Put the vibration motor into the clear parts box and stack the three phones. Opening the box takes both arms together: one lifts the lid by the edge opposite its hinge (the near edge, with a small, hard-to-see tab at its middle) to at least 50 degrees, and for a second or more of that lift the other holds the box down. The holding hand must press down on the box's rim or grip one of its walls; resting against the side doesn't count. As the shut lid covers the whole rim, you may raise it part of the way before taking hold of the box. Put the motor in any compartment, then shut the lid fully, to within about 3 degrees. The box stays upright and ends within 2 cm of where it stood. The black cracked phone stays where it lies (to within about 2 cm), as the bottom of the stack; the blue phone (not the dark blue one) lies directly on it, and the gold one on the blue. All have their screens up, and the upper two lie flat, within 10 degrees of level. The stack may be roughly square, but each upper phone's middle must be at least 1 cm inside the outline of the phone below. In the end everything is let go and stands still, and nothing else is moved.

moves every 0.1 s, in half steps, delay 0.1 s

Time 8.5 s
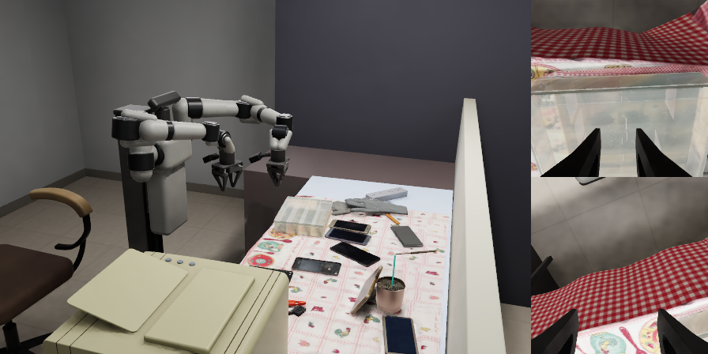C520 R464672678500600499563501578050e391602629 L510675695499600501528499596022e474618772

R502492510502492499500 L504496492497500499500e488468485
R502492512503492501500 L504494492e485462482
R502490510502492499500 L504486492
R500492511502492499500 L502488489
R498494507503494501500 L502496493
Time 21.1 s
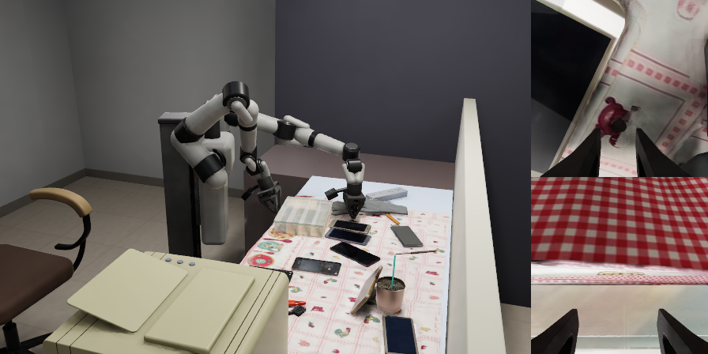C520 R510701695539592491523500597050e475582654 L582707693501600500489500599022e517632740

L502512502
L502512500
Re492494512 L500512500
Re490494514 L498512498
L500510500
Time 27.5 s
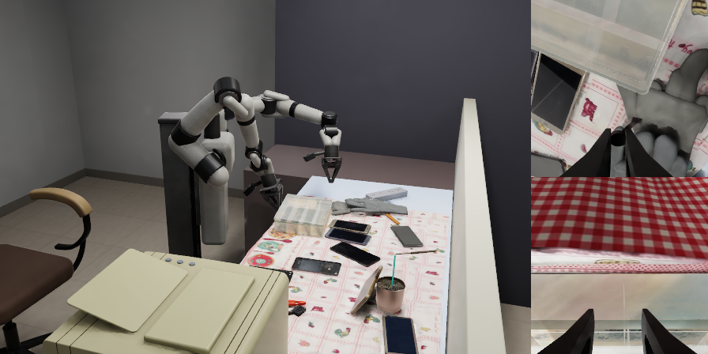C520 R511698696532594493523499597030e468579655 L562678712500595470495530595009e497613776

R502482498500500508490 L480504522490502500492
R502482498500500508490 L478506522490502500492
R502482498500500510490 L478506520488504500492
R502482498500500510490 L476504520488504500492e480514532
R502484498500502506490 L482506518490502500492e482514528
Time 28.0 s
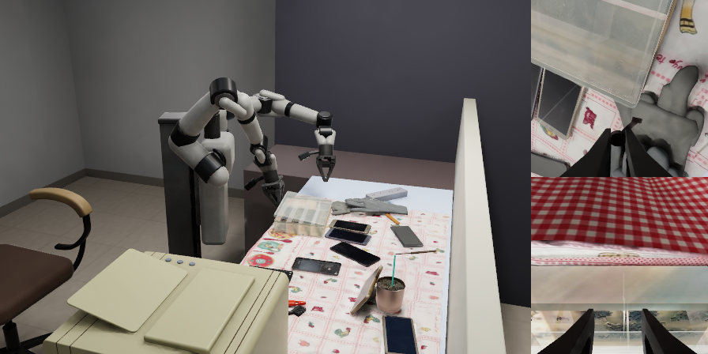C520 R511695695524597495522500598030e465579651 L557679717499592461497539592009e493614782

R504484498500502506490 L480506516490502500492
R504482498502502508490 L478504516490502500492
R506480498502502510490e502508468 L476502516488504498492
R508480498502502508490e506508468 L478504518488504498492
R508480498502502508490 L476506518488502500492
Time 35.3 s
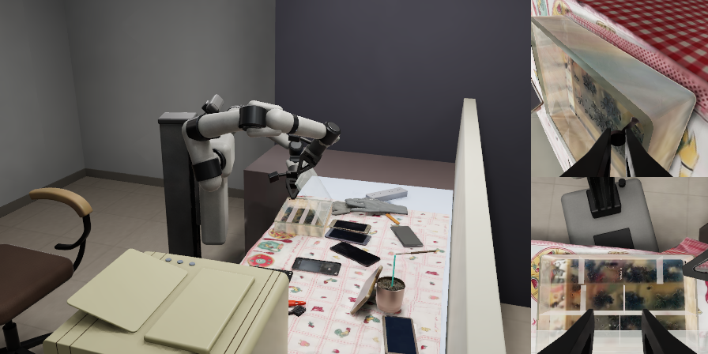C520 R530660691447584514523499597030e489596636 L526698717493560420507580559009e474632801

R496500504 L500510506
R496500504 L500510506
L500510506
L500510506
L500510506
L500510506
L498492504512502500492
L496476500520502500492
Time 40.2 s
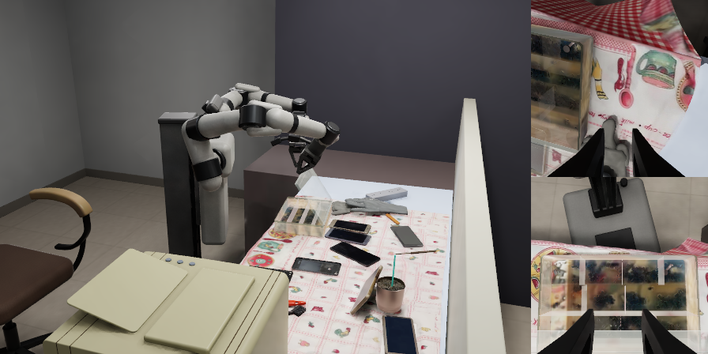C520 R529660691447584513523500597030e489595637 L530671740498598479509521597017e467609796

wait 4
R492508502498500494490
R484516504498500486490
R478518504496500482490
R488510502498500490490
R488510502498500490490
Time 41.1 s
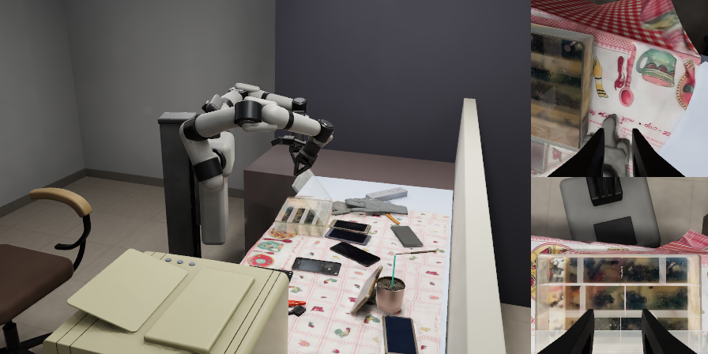C520 R527662692454588511523500597030e485592637 L530671740499598479509521597017e467609796

R484516502496500486490e470474514
R482520504496500482490e464470516
R484518502496500482490
R484518504496500482490
R484518506496500482490
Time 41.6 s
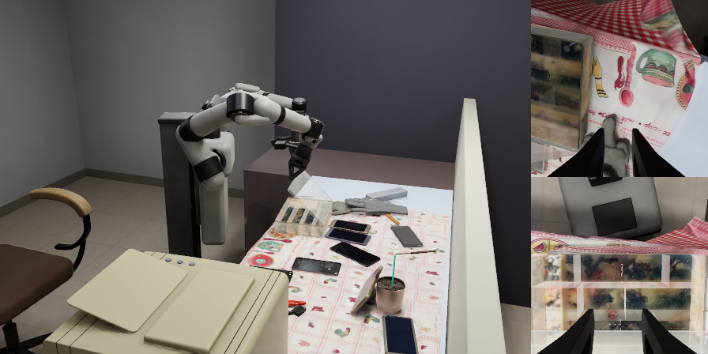C520 R523667693465593509523499597030e479588639 L530671740499598479509521597017e467609796

R484520504496500482490
R484520504496500482490
R488514502496500486490
R490514502496500486490
R490520500496500484490
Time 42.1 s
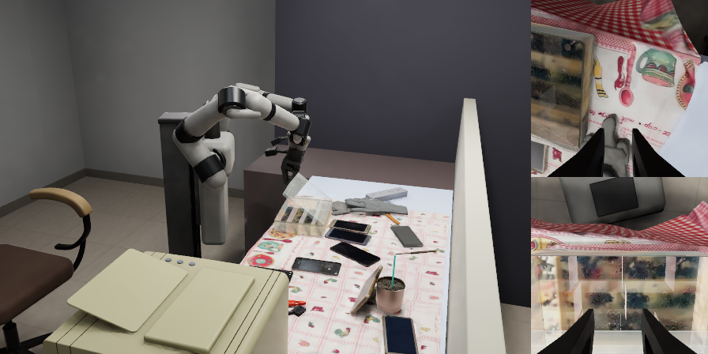C520 R518672694478597505523500597030e472584641 L530671740499598479509521597017e467609796

R490522500496500482490
R490524500496500482490
R492520500496500484490
R494522500496500482490e484496494
R494524500496500482490e486498494
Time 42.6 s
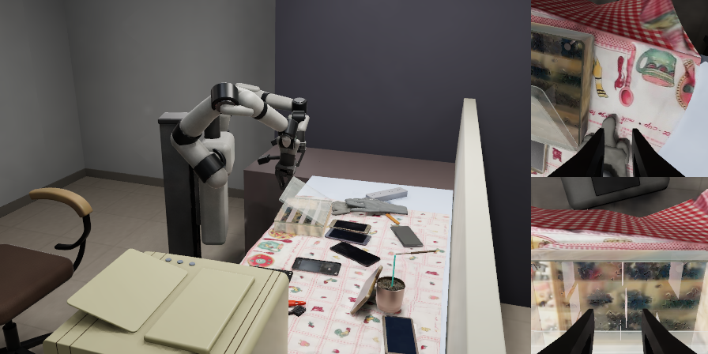C520 R515678695491600502523500597030e467581643 L530671740499598479509521597017e467609796

R494524500496500482490
R494524502496500482490
R494522500496500482490
R496522502496498482490
R498524502496498482490e500500500
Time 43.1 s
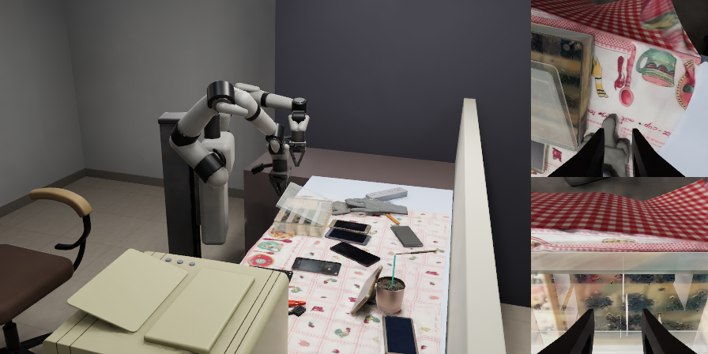C520 R513685695506600499524500597030e464580644 L530671740499598479509521597017e467609796

R500524502496498482490e506502498
R498522502498498484490
R498520502498498486490
R500520502498500488490
R500520502498500488490
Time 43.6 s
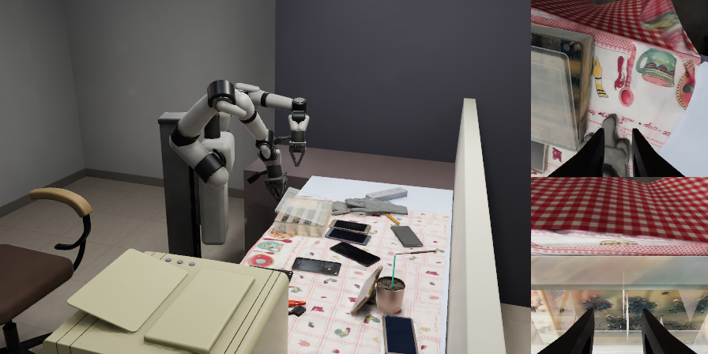C520 R512691695519598496524500597030e464580646 L530671740499598479509521597017e467609796

R500518500498498488490
R498516500498498490490
R500514500498498492490
R500514500498498492490e512502508
R500512500498498492490
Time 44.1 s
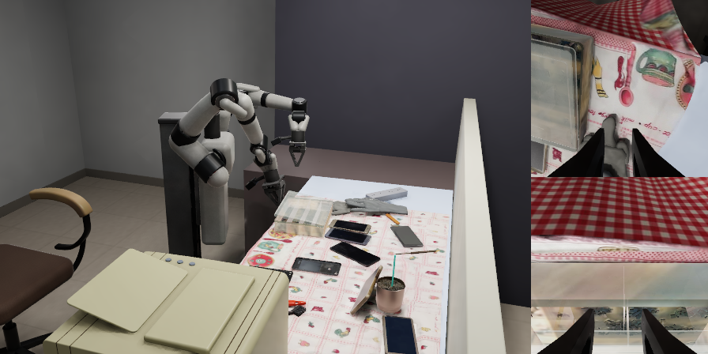C520 R512695695527596494524500597030e466579650 L530671740499598479509521597017e467609796

R502510500500500494490
R502510500500500494490
R502510500498500492490
R502510502498498492490
R502510502500498494490
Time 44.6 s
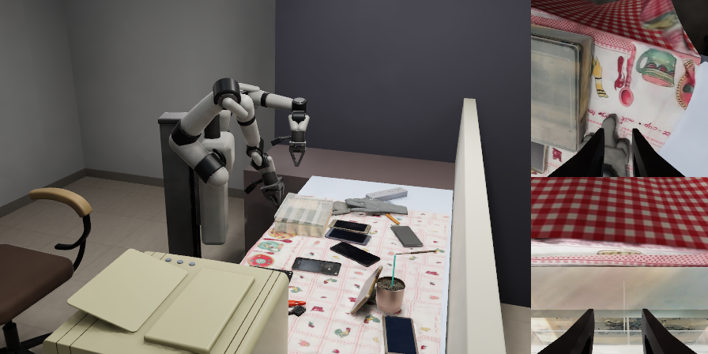C520 R512697695533594492524500597030e468580653 L530671740499598479509521597017e467609796

R502510500500498494490
R504510500500498494490
R502510502498498494490
R502510502498500494490
R500510500500500494490
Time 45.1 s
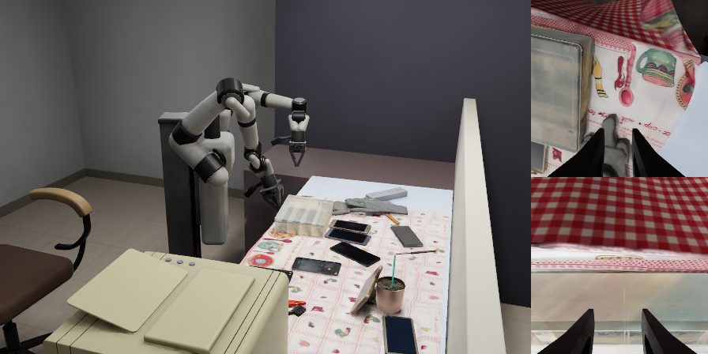C520 R512699695537592491523500597030e470580656 L530671740499598479509521597017e467609796

R500508502
R500504502
Re498498510
Re496498510
hold
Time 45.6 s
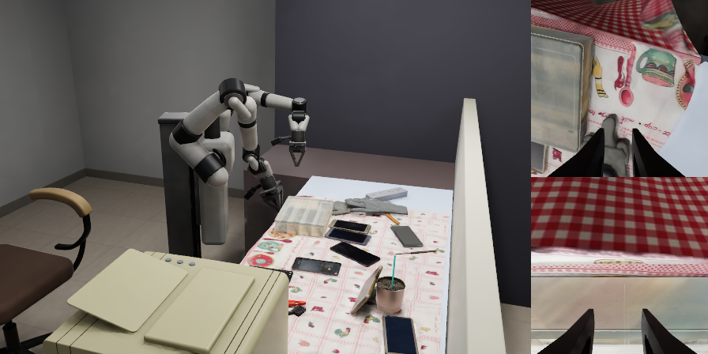C520 R513700695539592491523500597030e472581658 L530671740499598479509521597017e467609796

hold
hold
R498500502500498500514
R498500502500498500512
R500500500500500500510
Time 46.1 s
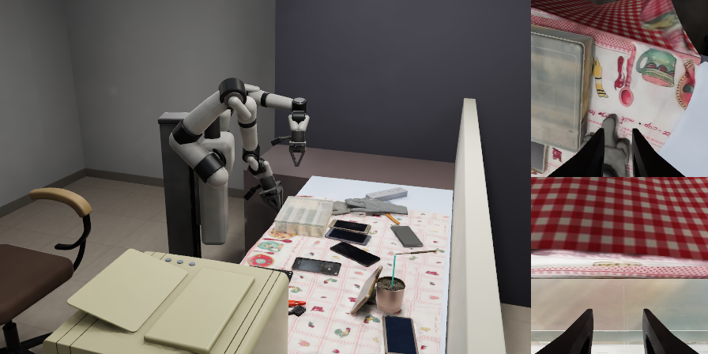C520 R512701696539592492523499597036e472581658 L530671740499598479509521597017e467609796

R502498498
hold
R502498498
R506474496500500504500
R508450496502500508500
R536426482504502510540
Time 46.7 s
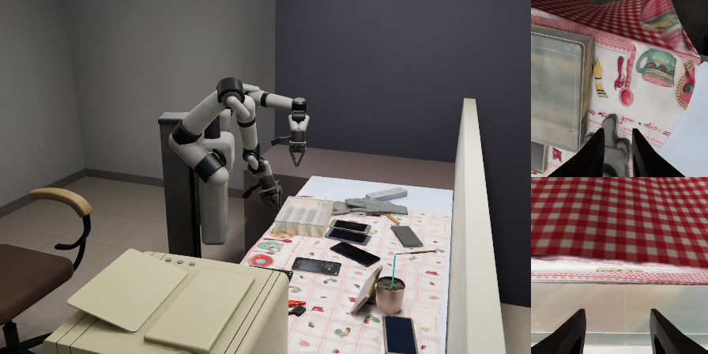C520 R510699695534594492522500598041e469580656 L530671740499598479509521597017e467609796

R560418474504502512540
R582418458504502510534
R584426454502500510515
R562452464500500506506e512518446
R532480478500500504500e518518456
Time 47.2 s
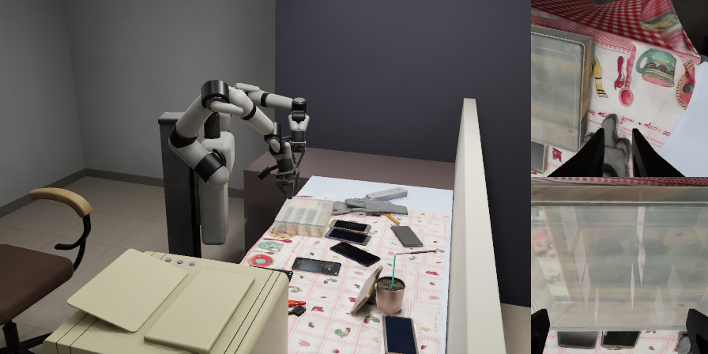C520 R526680688526597495523499597088e460580643 L530671740499598479509521597017e467609796

R514496482502500506500
R520492480500500506500
R528484480
R524486482498500504500
R522488482
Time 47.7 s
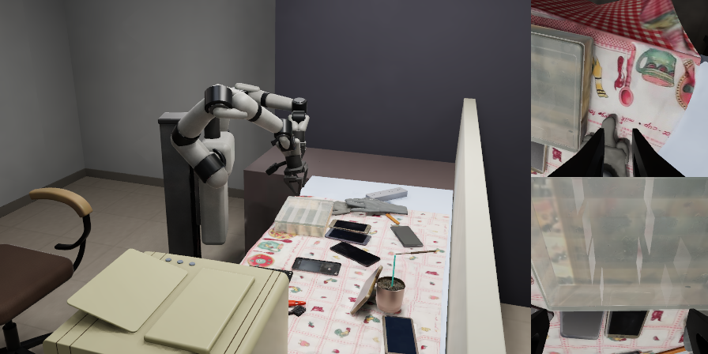C520 R532676684522598496523499597088e463582637 L530671740499598479509521597017e467609796

R522488484500500504500
R522494484e518512484
R524500482500502504500e522512484
R526504476
R526502476498502504500
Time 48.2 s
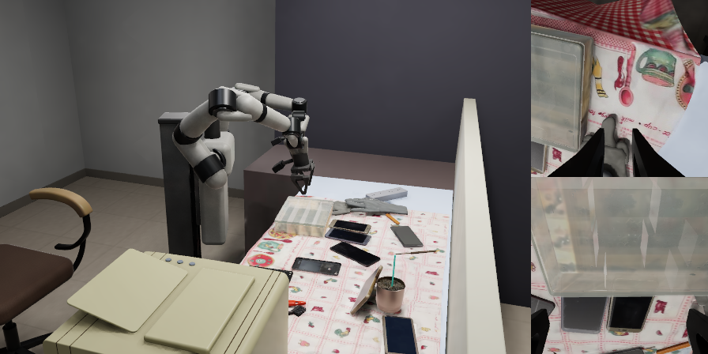C520 R537674681519598497523498597088e466584635 L530671740499598479509521597017e467609796

R526500480498502504500
R526500480
R524504482498502504500
R522504484
R522508484498500504500
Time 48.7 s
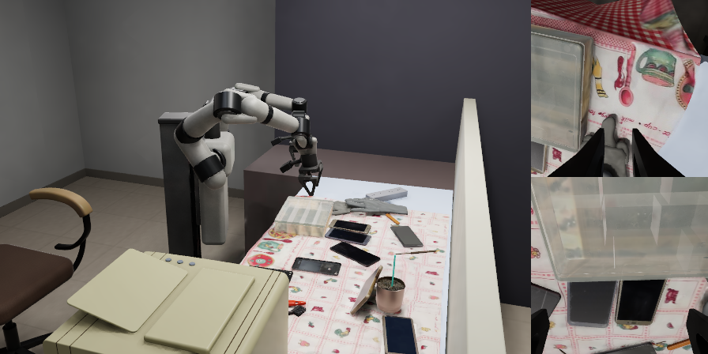C520 R544673677517599498526498597088e470586634 L530671740499598479509521597017e467609796

R522510482
R526512480498502504500
R524514480
R524514482498502504500
R522514482
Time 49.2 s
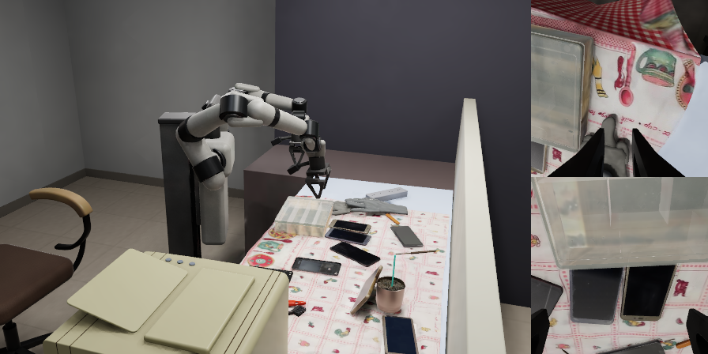C520 R550674673514599498528498596088e475588634 L530671740499598479509521597017e467609796

R524512482498502504500
R522512482
R522514484
R522514482498500504500
R524514482
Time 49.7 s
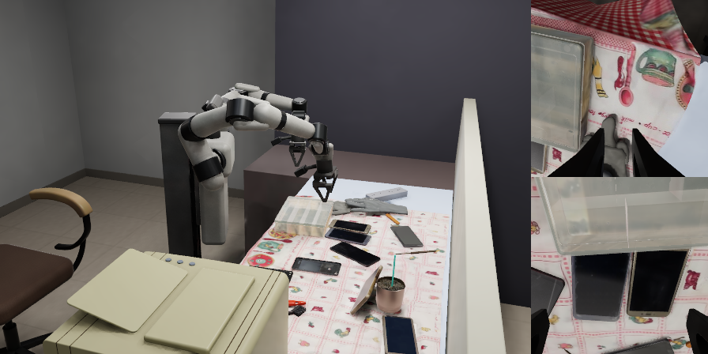C520 R555676670512599499529498596088e480591634 L530671740499598479509521597017e467609796

R524516480498502504500
R522516482
R522516482498502504500
R522514480e522522490
R520516482498502504500e522522490
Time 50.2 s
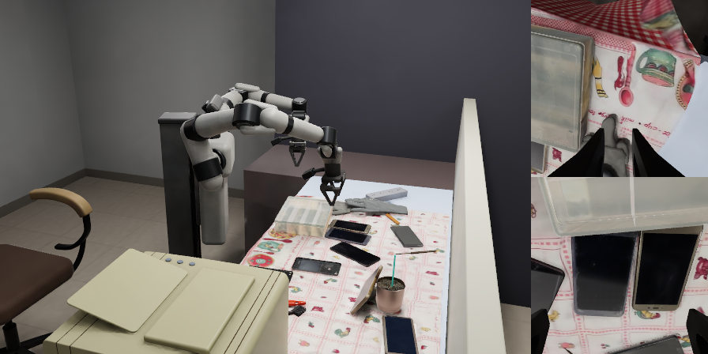C520 R562678666510599499531497595088e485595634 L530671740499598479509521597017e467609796

R520516480
R522516474496504504500
R524516478
R522516486498500504500
R522516482
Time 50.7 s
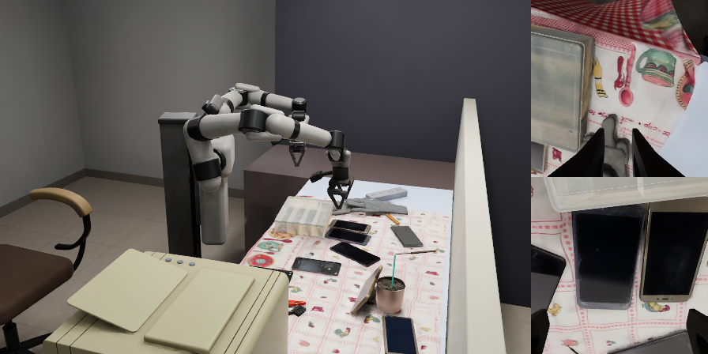C520 R568680663509600500534497594088e490599633 L530671740499598479509521597017e467609796

R522518478498502504500
R522518478
R520518480498502504500
R518518482
R520518482498502504500
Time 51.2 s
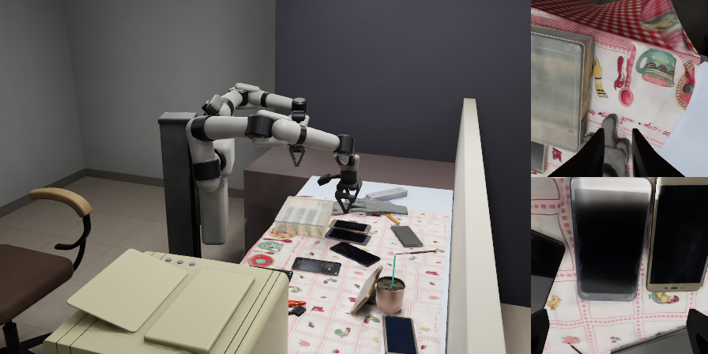C520 R574682659507600501536497593088e496604634 L530671740499598479509521597017e467609796

R520520482496502506500
R520522482498502506500
R518522482
R520522478496502504500
R520522480496502504500
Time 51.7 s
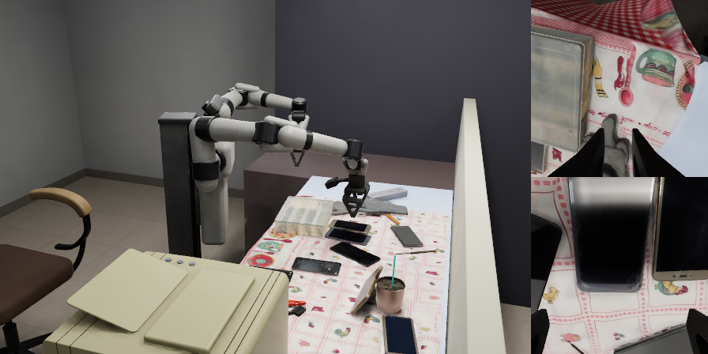C520 R580685655505600501538497593088e501609637 L530671740499598479509521597017e467609796

R516520486
R510526486498500506500
R510532484498502506500
R510536484
R508538486
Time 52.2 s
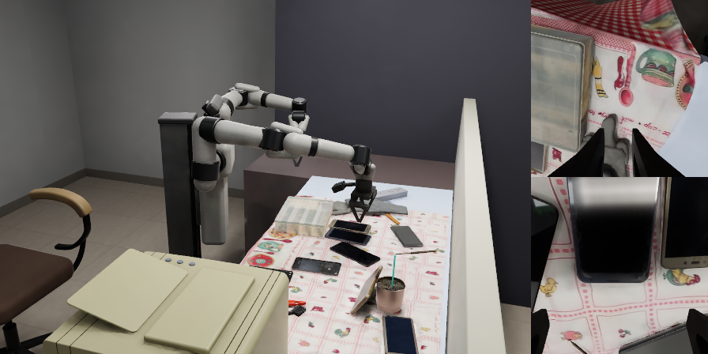C520 R585688652503600502540497592088e506615640 L530671740499598479509521597017e467609796

R510532490
R506526492498500504500
R502528496
R500530494
R498530494e504516492
